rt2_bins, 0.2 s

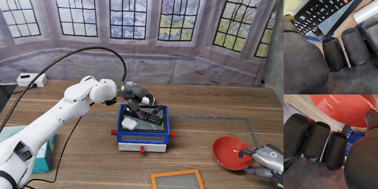R 458 -392 88, 40 29 -87, -85 -23 -47, 31, tips -49 -140 236, -45 -181 236, -17 -140 136, 2 -141 135, 18 -144 125. L 639 -1 178, -6 -17 -98, 93 -37 1, 65, tips -67 128 230, -68 206 229, -28 144 137, -6 148 132, 11 152 128. Camera -40 31 918, 72 -2 -69, 0 -100 3

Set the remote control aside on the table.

0 128 128 128 128 128 128 162 128 128 128 128 128 128 128 128 128 128 128 128 128 128 128 127 128 121 128 128 128 86 128 128 128 128 128 128 128 128 128 128 128 128 128 128 128
